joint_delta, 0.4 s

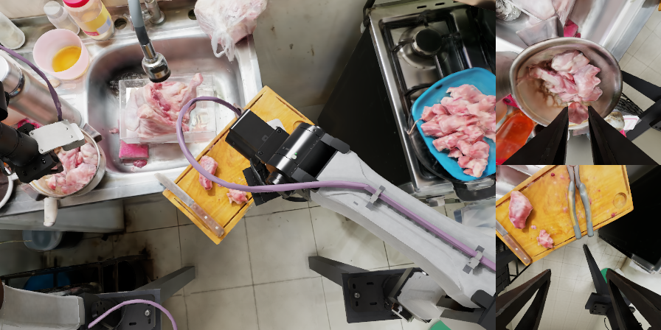R joints 46 102 86 -71 5 29, 247 -73 159, 11 -1 -99, 28 -96 4, 76. L joints 15 106 83 -69 0 73, 322 396 117, -4 -1 -100, -85 -52 4, 25. Camera 142 -7 769, 22 -1 -98, -8 -100 -1

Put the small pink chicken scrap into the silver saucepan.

R561669595535457542498 L547549451613498584496
